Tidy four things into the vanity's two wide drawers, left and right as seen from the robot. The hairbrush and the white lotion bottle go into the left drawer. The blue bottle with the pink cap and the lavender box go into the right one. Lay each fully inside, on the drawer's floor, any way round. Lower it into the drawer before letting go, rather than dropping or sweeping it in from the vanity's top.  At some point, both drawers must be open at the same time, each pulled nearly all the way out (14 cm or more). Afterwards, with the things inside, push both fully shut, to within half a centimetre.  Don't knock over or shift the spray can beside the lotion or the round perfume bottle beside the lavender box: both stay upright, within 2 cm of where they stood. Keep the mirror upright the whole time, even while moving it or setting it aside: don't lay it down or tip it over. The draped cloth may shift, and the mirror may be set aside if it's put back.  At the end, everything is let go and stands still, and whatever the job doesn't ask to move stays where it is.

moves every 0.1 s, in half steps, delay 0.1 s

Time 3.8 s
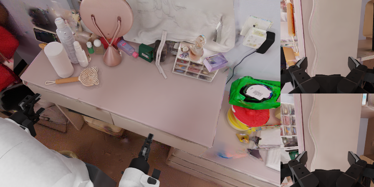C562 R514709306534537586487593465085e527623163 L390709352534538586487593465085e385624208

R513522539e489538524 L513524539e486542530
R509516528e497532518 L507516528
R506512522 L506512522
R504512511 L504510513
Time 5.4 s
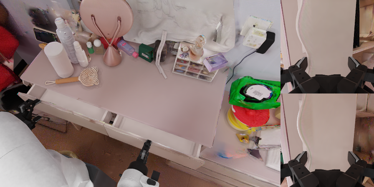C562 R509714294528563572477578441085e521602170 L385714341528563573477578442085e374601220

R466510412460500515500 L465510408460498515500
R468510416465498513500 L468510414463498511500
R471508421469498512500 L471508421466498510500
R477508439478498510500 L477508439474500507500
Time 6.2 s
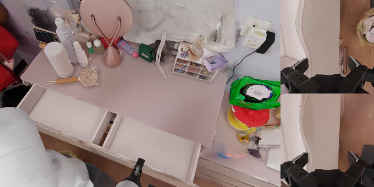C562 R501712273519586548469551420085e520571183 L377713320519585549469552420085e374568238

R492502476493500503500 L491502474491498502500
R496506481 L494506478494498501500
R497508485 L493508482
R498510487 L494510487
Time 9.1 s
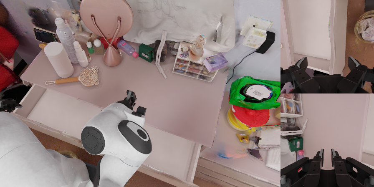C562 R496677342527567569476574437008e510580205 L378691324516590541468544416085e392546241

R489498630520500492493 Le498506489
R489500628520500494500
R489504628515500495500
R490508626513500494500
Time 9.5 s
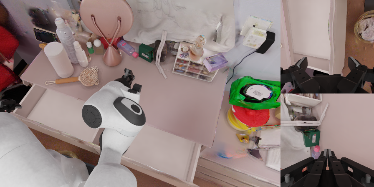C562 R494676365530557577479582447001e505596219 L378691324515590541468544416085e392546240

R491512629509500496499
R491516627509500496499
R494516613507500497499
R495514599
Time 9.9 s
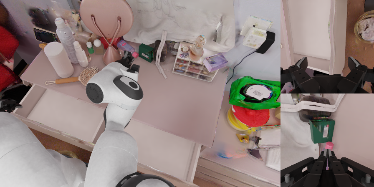C562 R494680395531550581482587453001e507610241 L378691324516590541468544416085e392546240

R494510564
R492504541
R493500513
R498498502
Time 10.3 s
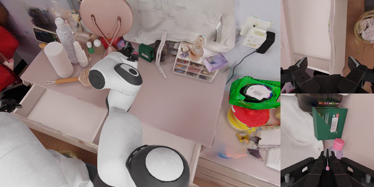C562 R493682404531550581482586453001e511615252 L378691324516590541468544416085e392546240

hold
R502496500
hold
hold
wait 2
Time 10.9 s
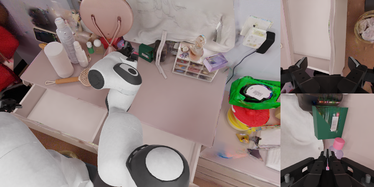C562 R493682404532550581482587453001e511615252 L378691324516590541468544416085e392546240

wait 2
R504500511 L507496505498506500500
R508500524 L513494509498512502500
R515500546 L527484520496526507500
R519502559 L536478523496538511500
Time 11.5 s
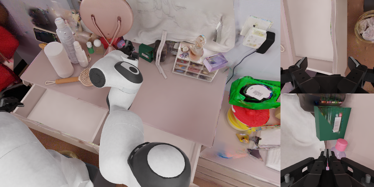C562 R495681408532550581482587454001e514616256 L381689326518590539458543420085e393545241

R519506557 L545474529492542511492
R513508549 L541474528492542511492
R505520527491500502499e533486549 L541474528494544511492
R501530515485500505499e532476547 L542474527494544511500
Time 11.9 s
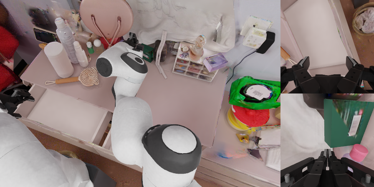C562 R499683417531550580482586453001e519617265 L390685333521593530433536435077e396542245

R497520495487500506499 L542474527493542513495
R496512481491500502499 L541474528491544513500e504498503
R489512461 L543476529491544513494e496502501
R492510456 L541474532494542511500
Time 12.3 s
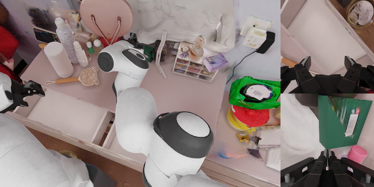C562 R498685417530556577480583447001e521613268 L399679339520596518412526460070e398540248

R499510465 L543474531494542509494
R501510476 L545474529492544511500
R500492482 L542474533492544511494
R498476481497502504499 L542474533494544511500
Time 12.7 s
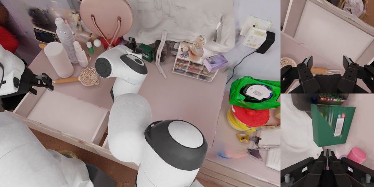C562 R497685411530557577480582447001e517609262 L408674346517598508402517491063e396540250

R499460461489506514521e488422477 L545474531494544511495
R503456444482508521521e495392475 L545474529492542511500
R506466436476510528537 L543474529492542511495
R505478442475512532529 L543474531494544511500
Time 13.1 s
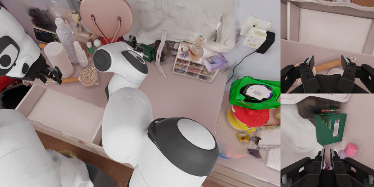C562 R497676400526569568464572441020e517592259 L419668354508600499404508528057e395539259

R505496466473512531521 L543474531494544511493
R503502486473514531513 L543476531492544511500
R499508496473514533500 L542476533491544513494
R495508495475512534500 L543476531491544513500
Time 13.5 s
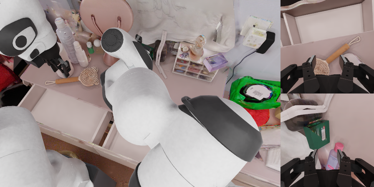C562 R498675395516583553445552435041e522578262 L427663360500600494417503555050e396538267

R495506493475512534500 L537486528494544511493e507500548
R495506493473512533500 L530496524494542511500e499506549
R495506495475510532500 L519514518494542511500
R496502497478510530500e524496521 L515524515492544511500
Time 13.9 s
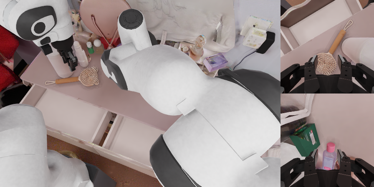C562 R497677393496594534427521435041e532572269 L435661367487599492443499582043e398539279

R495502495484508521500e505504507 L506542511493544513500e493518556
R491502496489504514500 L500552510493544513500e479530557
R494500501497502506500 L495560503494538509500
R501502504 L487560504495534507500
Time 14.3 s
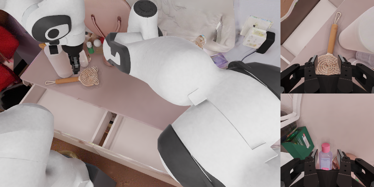C562 R496677391488596527423508437041e535572272 L436669368477597493469499595043e397542288

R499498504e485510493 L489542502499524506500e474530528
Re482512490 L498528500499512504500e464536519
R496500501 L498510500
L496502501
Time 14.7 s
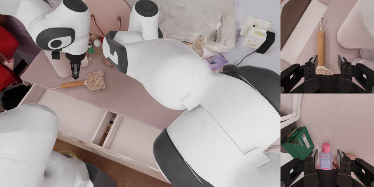C562 R496677391487596526423507437041e533573271 L434678369473596495483500599043e392548294

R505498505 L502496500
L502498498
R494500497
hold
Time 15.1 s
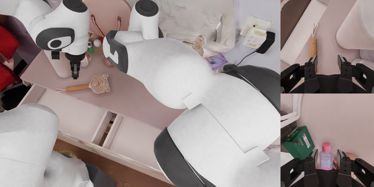C562 R496677392487596526423507437041e533573271 L434678369473596495483500599043e391548295

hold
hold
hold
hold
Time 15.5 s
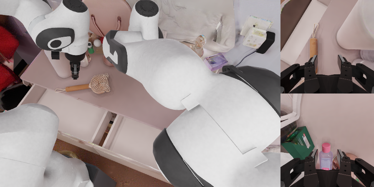C562 R497677392487596526423507437041e533574271 L434678369473596495484500599043e391548294

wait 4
R498512508 L507504487500500498500
R497524516 L513510476501500496500
R495544524 L520524461501498494500e471520490
R493554525 L523532456502496492500e463528493
R492544521e487554514 L521540467501496494500
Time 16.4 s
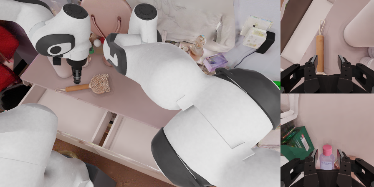C562 R496684394487596526423507437041e532579273 L437681363476597495483501599043e390549293

R491530515e485544505 L507544485
R491514506 L504538503
R497510506 L506532503e481532523
R503504507 L501522504e476530510
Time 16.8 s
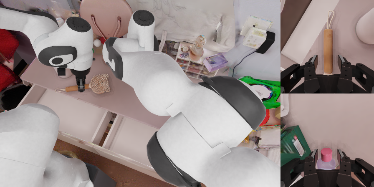C562 R495690397487596526423507437041e530587275 L439689359477597495482500598043e386554296

L498516502
R496498499500502500460 L497506504500500498460
R498498500500502500460 L501500504502500500460
R500498500500500500461 L500500502502500500461
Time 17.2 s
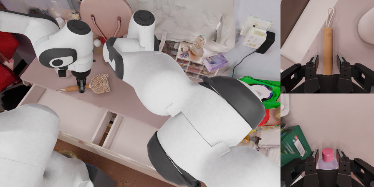C562 R495690397487596526423507437034e530587275 L439691359478597495481501598035e384557297

R502498500500500500470 L500500500500500500470
R502498500500500500477e493506495 L500500500500500500479
R500498500500500500477e491506494 L500500500500500500479
R500492500500500500478 L500490500500500500479e489508492
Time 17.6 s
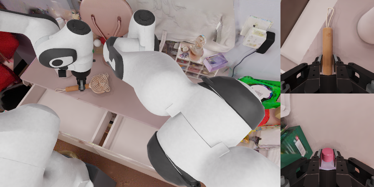C562 R495690397487596526423507437023e530587275 L439691359478597495481500598021e384557297

R502486498 L500482500e489504486
R511470498 L500464500
R513458494 L500452498
R514454492 L500466500
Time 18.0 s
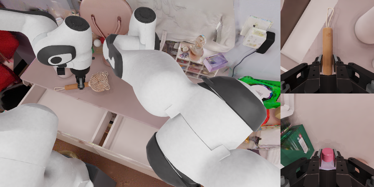C562 R496686397487596526423507437023e530585274 L439686360478598496481500598021e382557294

R514456491 L498488498e490506490
R509476494 L501504496e485516501
R505492497
R502504498
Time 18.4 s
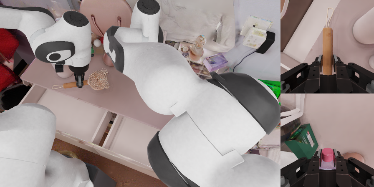C562 R498679396487596526423507437023e530579272 L439683359478597495481501598021e382557292

hold
hold
hold
hold
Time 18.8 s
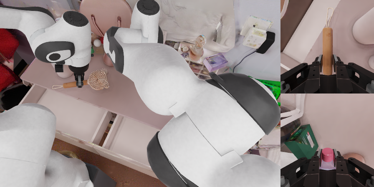C562 R498679396487596526423507437023e530579272 L439683359478597495482500598021e381557292

hold
hold
hold
R501496486500504500490 L494502487500494500490
R502492470498506500490 L487504473500486500490
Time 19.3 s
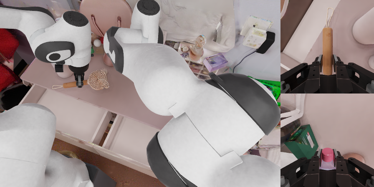C562 R498679395487596526422507438023e529577270 L438683359478597495480500598021e381556290

R507484432494510497490 L475506442500472500490
R511478404491514494490 L470506427500460498490
R516478385491518492490 L470506425500454498490e485494432
R515478383491518494490 L473504438500452500490e487498440
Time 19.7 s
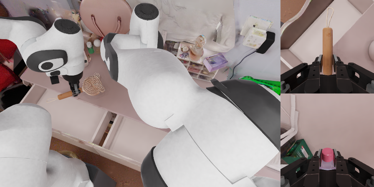C562 R500676378492597522416505445023e527568259 L432685345481597489453500588021e380555281

R518484385491516494490 L482502456500452500490
R518486387491516494490e494452417 L490500466500452500490
R516490387491516494490e494460415 L494500478500452500490
R513494382491516494490 L497498485500454500490
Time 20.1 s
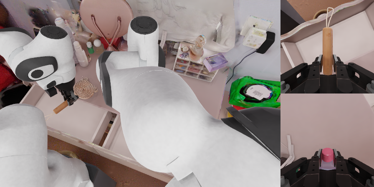C562 R503673354498599515411505456023e526557243 L429685338486597483424500564021e378554273

R515498383491516494490 L498498489500454500490
R518498385493514495490 L498498489500452500490
R516502385493514495490 L498498491500452500490
R515506383493514495490 L498498491500452500490
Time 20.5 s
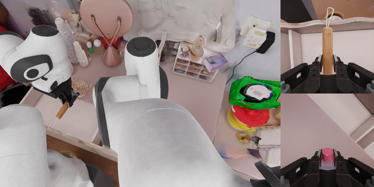C562 R506673329503600508406505466023e529549227 L428685336493597479405500532021e379554269

R516506385493514495490 L498498491500452500490
R516504387493514495490e524478429 L498500489500452498490
R516504385493514495490e526480428 L500500490500452498490
R512506384493514495490 L498500489500452500490
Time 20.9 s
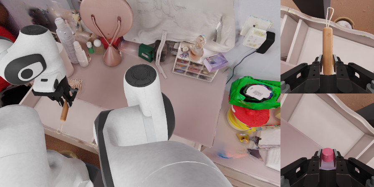C562 R509675304507600501403507476023e534543214 L428685334501597478400500495021e379553265

R513514394493512495490 L498498489500452500490
R513518405493512496490 L500498490500452500490e502500470
R509538445496508499490 L500498490500454500490
R503556472 L500498490500454498490
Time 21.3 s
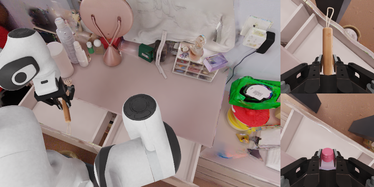C562 R511679284509599496402509484023e537543206 L427684332509597479409499459021e380552260

R502574502 L502498492500452498490
R498578512 L498498489500452500490
R489572524506500499490 L498498489500452500490
R490566533510500502490e438560514 L500496492502452500490
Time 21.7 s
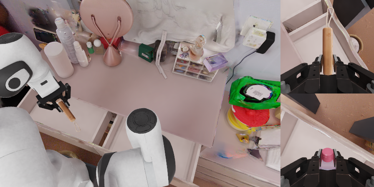C562 R511694286510599498402509485023e528550209 L426684331516597484430500428021e382552253

R489562535521498506490 L500498490502452500490
R491560537531496508490 L498498489500452500490e513498466
R493558535527496507490 L500514492500462500490e502500490
R489560535515498507490 L499528496502472500490
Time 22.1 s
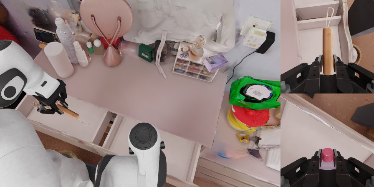C562 R510705293506599514402508485023e519560211 L426684329520597490456500410021e384550250

R487558544504500509490 L502556498500486500490
R489556547502500509490 L502574500
R491556537503498507490 L501582506
R489558535503498505490e471566521 L503580507
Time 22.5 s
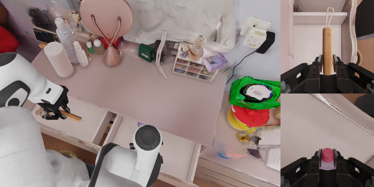C562 R509718303500598519401503485023e511573219 L426698329520598491464499407021e378555260

R490554531501500504490e475564513 L502576500
R490546531501500504490 L500576498e447582522
R491534527 L500572502e453582519
R494532521 L501572504
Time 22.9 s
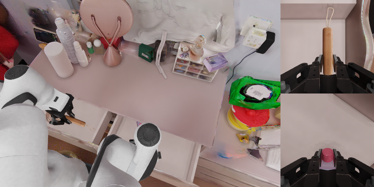C562 R507727309498598521401501485023e507583222 L426713329521597492465500406021e369569270

R496526511 L504570509
R496518507500500502490 L507568516
R496510499 L506558511
R498506498e497510493 L503548505
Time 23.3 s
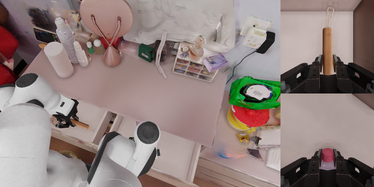C562 R507730311497598521401501485023e506587224 L426725331521597492464500407021e363581274

R498504498498498500514e498508489 L500528500
R499504496498498500514 L502516500e493524493
R499502496498500500514 L502508500e495514493
R501502496500502500508 L502504498
